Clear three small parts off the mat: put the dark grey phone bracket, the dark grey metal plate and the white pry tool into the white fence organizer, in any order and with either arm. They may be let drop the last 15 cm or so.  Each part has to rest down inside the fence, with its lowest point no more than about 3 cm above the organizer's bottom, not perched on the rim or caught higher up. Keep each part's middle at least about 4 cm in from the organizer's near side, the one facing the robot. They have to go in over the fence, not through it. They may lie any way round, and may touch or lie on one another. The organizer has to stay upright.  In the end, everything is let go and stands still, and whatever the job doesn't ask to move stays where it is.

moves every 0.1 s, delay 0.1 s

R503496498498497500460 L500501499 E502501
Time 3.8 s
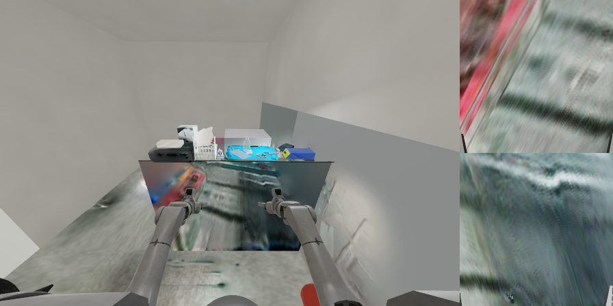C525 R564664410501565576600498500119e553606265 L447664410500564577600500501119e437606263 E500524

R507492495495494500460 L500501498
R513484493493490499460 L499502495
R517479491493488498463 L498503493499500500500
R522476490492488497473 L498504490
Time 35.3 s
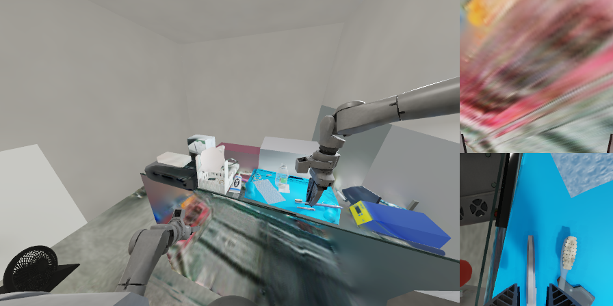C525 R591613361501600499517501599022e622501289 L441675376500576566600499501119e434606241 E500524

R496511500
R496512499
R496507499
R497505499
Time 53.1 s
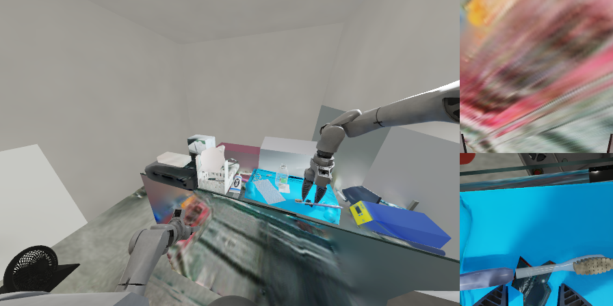C525 R598621373501600500410501545041e617508299 L441675376500576566600499501119e434606241 E500524

R499501498
R499501498
R499501498
R499501498
R499501498
R499501498
R499501498
R499501498
R499501498
R499501498
R500500498
R500499498
R500499498
R499500498
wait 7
R499500499
R499500498
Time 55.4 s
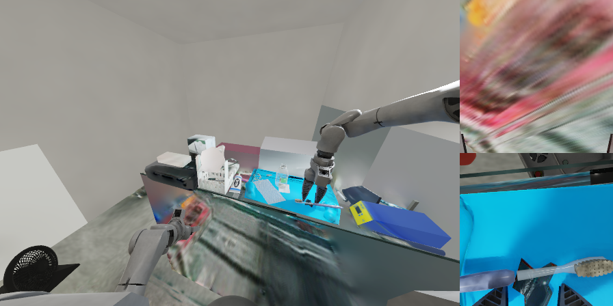C525 R598621372501600499410501544042e617508299 L441675376500576566600499501119e434606241 E500524

hold
hold
hold
R501500502
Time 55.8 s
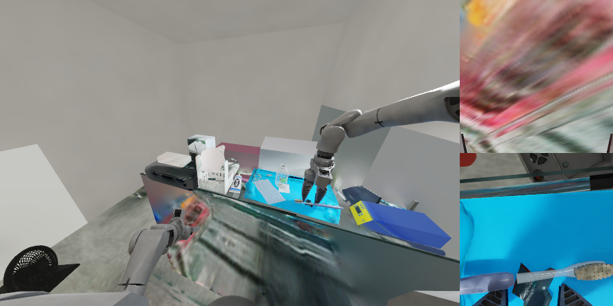C525 R597621371501600499410501544042e617508299 L441675376500576566600499501119e434606241 E500524

hold
hold
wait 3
R500500500500501500495
R500500500500501500495
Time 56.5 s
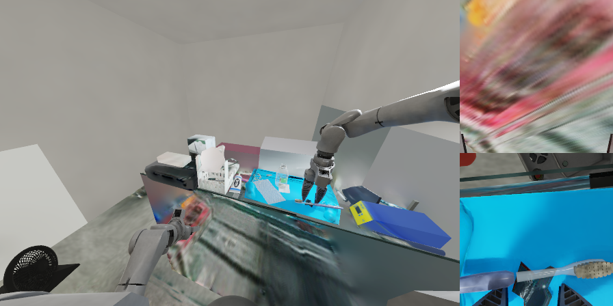C525 R598621372501600499411501545040e617508299 L441675376500576566600499501119e434606241 E500524

R500500500500500500492
R499500500500500500492
R499500500500500500492
R500500500500500500492
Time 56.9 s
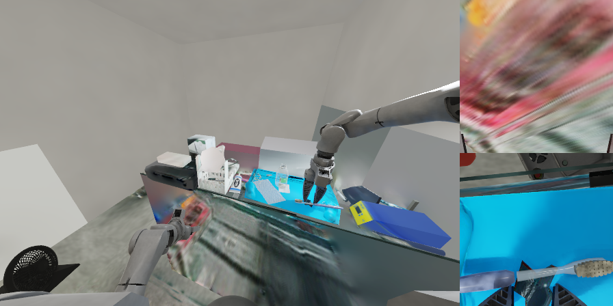C525 R597621372501600499411501545032e617508299 L441675376500576566600499501119e434606241 E500524

R500500500500500500495
R500500500500500500495
R500500500500500500506
hold
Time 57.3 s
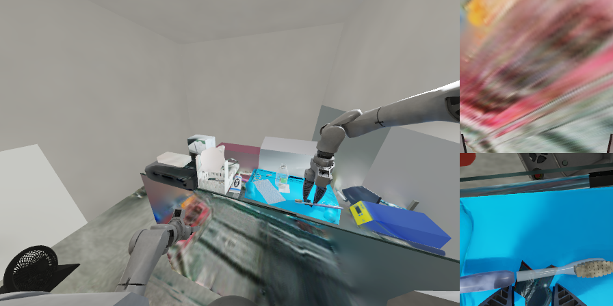C525 R597621372501600499411501545031e617508299 L441675376500576566600499501119e434606241 E500524

hold
hold
R502500504
R504500508
R504500511
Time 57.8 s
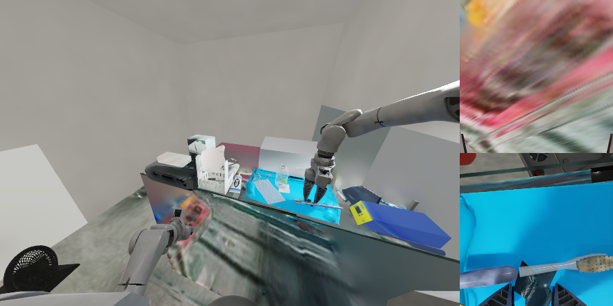C525 R599621373502600500411502545031e617509300 L441675376500576566600499501119e434606241 E500524

R504499513
R501487510
R497475506500500501500
R488470506500503503500
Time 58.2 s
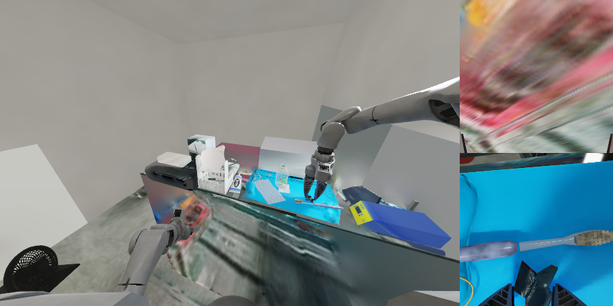C525 R600616377501600499411501546031e614509303 L441675376500576566600499501119e434606241 E500524

R480471507500505504500
R476477507500506504500
R474480508500507505500
R472484508500508505500
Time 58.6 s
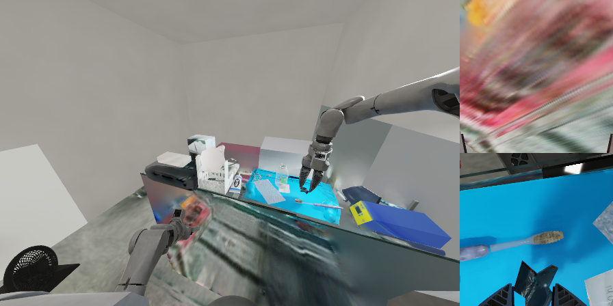C525 R590606379493600499416495554031e613505303 L441675376500576566600499501119e434606241 E500524

R471485509500508505500
R469486508500508506500
R468488509500508506500
R467489509499508506500
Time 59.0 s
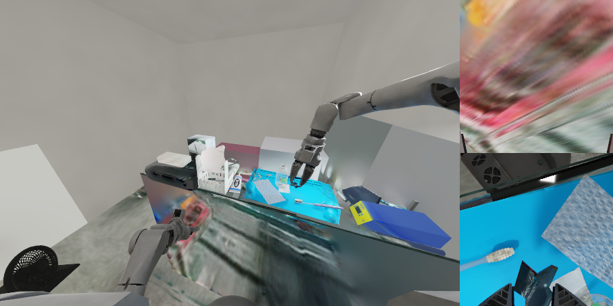C525 R578601382485599500424488564031e611503304 L441675376500576566600499501119e434606241 E500524

R467490510499508505500e489491507
R468493510498508505500e488492508
R467492512499508505500
R470494512499508505500
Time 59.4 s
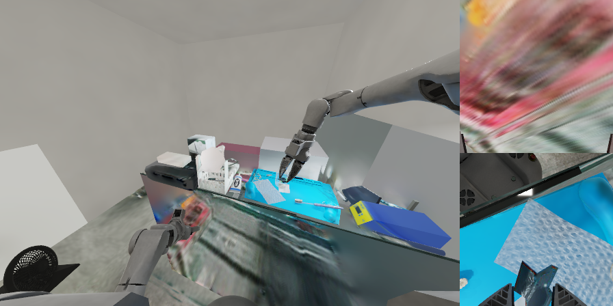C525 R565597386477597500434484574031e607501306 L441675376500576566600499501119e434606241 E500524

R467495511498507506500
R468497511497507506500
R469498512498508506500
R469498512498508505500
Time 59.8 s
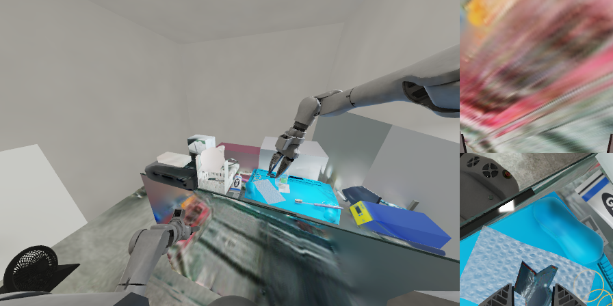C525 R554594391469595501443481580031e604502309 L441675376500576566600499501119e434606241 E500524

R467498512497507506500
R467499513497507506500
R469501513497507505500
R468500513497506505500
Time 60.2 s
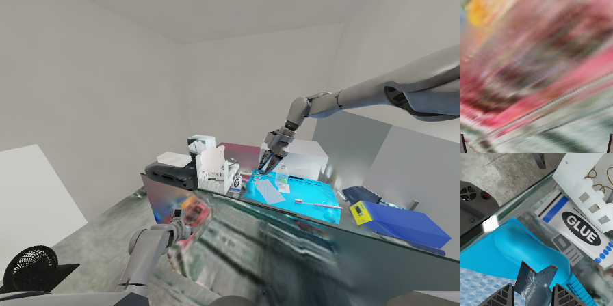C525 R539593396460592501455479587031e599505314 L441675376500576566600499501119e434606241 E500524

R468500513497506506500
R468501512497507506500
R468502512496507506500
R466501513496507506500
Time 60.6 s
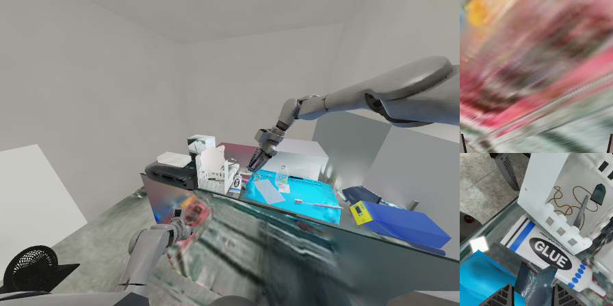C525 R526591402452588502466480592031e593509318 L441675376500576566600499501119e434606241 E500524

R467503511496508506500
R467503511495508507500
R467502512495508507500
R467505510494508507500
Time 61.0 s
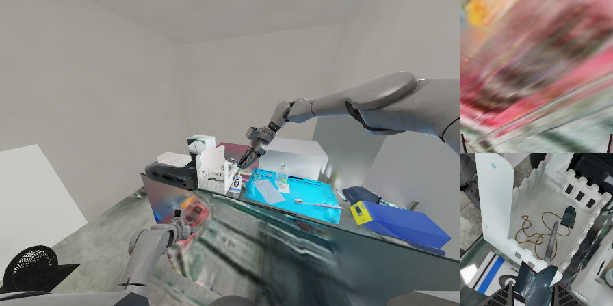C525 R513591407444583503479483596031e586515322 L441675376500576566600499501119e434606241 E500524

R466505509494508508500
R466507508493508509500
R466508507492509510500
R479508503495506506500
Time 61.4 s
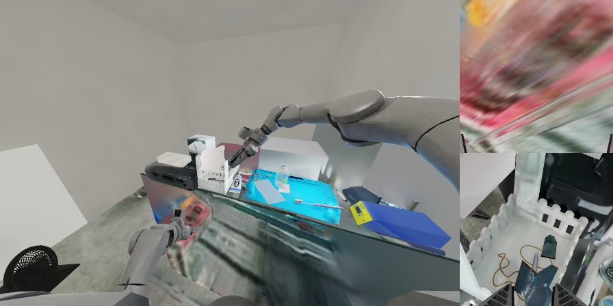C525 R499592411434575503493490599031e579523325 L441675376500576566600499501119e434606241 E500524

R483509502495505505500
R479506503494506507500
R479508502494506507500
R487506500497503504500
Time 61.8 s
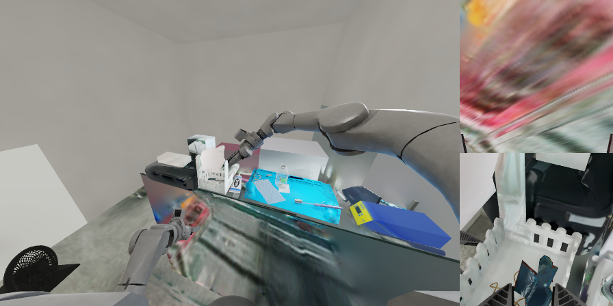C525 R493594412429570503501496600031e576528326 L441675376500576566600499501119e434606241 E500524

R491506501498503503500
R489506502497503503500
R490507501497502503500e488517501
R490506500497502503500
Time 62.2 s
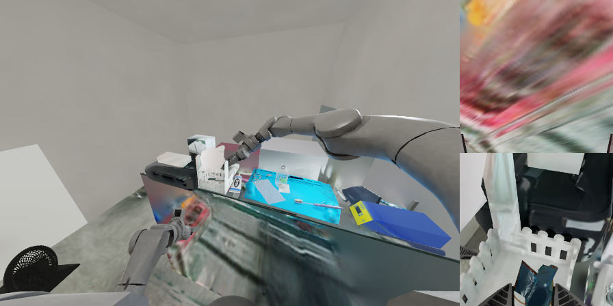C525 R488595413425567504505500600031e573532326 L441675376500576566600499501119e434606241 E500524

R496509500497502502500
R495506500
R493504500499501502500
R493503500498501502500
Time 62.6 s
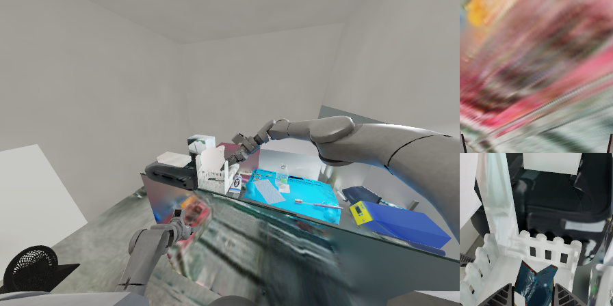C525 R487598413425566503507503600031e571536326 L441675376500576566600499501119e434606241 E500524

R494503500498502502500
R494503499e499503500
R498500500e498502500
R502505501
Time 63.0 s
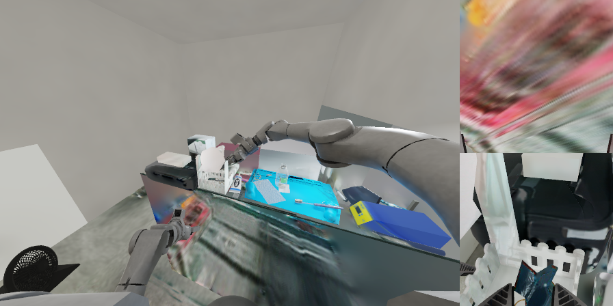C525 R485598413423564504508505600031e570538326 L441675376500576566600499501119e434606241 E500524

R500503501
hold
hold
hold
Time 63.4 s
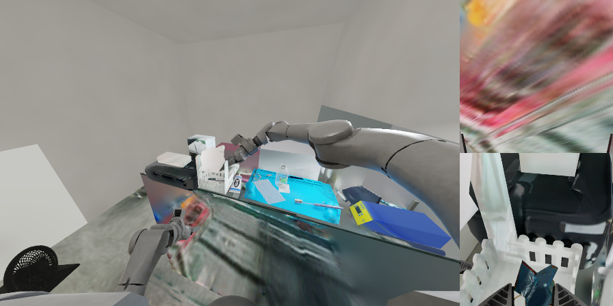C525 R485599413424564504509505599031e569538326 L441675376500576566600499501119e434606241 E500524

hold
hold
hold
R500499500500500501514
R500499500500500500514
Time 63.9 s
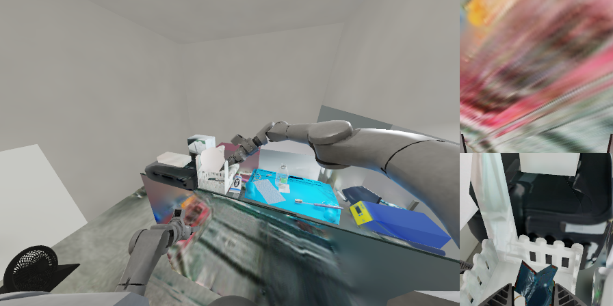C525 R485599413423564504509505599034e569539326 L441675376500576566600499501119e434606241 E500524

R500500500500500500509
hold
hold
hold
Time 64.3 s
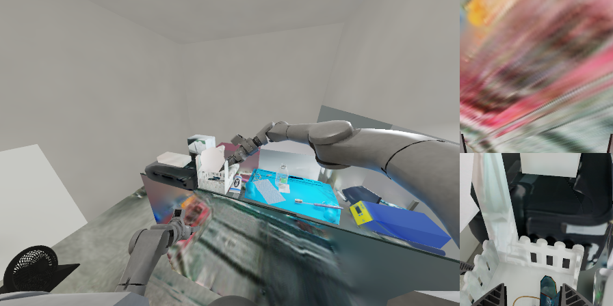C525 R485599413423564503509505599044e569539326 L441675376500576566600499501119e434606241 E500524

hold
R509496501500500496500
R517492501500500492500
R522488499500500489500
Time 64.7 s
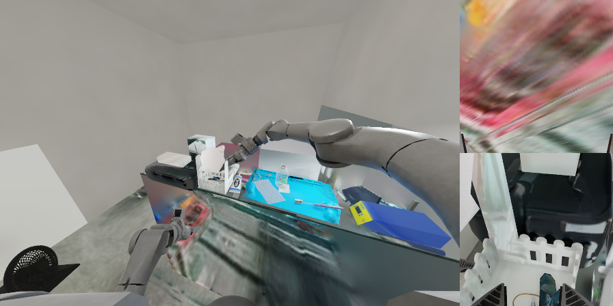C525 R488597413426568503509505599044e571535326 L441675376500576566600499501119e434606241 E500524

R524486498500500488500
R524483497501501487500
R523483494500501487500
R521481491500500487500
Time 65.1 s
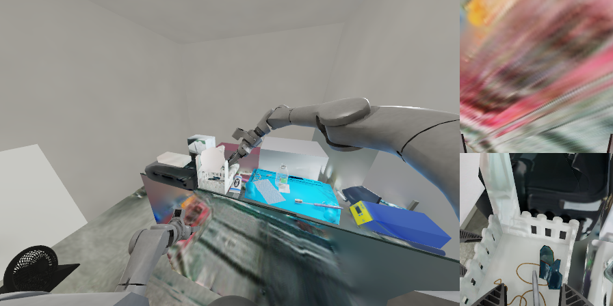C525 R497592411439579504510503599044e573522326 L441675376500576566600499501119e434606241 E500524

R519481488500500486500
R515479486499500486500
R513478486498500487500
R507487492499499492500
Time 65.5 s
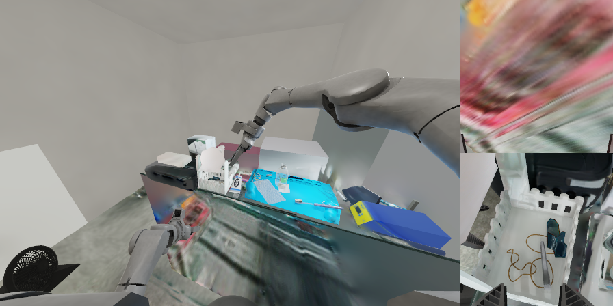C525 R504585405455589502511503599044e573512325 L441675376500576566600499501119e434606241 E500524

R502495499
R502500501
R503500501
R503501500
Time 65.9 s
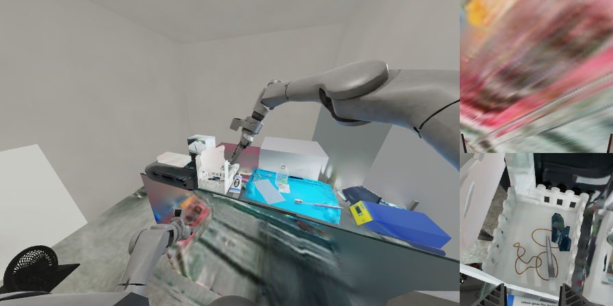C525 R503583405457590502510503599044e570509324 L441675376500576566600499501119e434606241 E500524

R503502500
R502501500
hold
hold
